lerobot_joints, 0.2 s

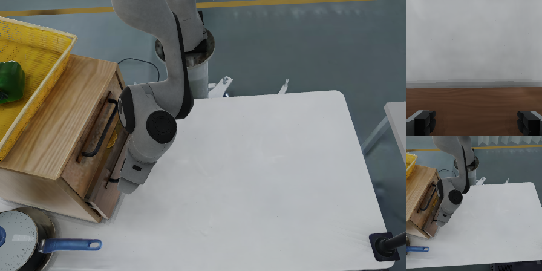R joints -15 29 4 -113 -38 133 -8, 568 -170 118, -14 -40 -91, 94 -35 1, 78. Camera 981 12 997, -48 2 -88, 9 100 -2
{"j1.pos": -15.0, "j2.pos": 29.4, "j3.pos": 3.7, "j4.pos": -113.2, "j5.pos": -37.7, "j6.pos": 132.6, "j7.pos": -7.6, "grip.pos": 100}

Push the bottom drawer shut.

{"j1.pos": -16.9, "j2.pos": 26.6, "j3.pos": 3.3, "j4.pos": -116.4, "j5.pos": -37.6, "j6.pos": 133.4, "j7.pos": -10.0, "grip.pos": 100}
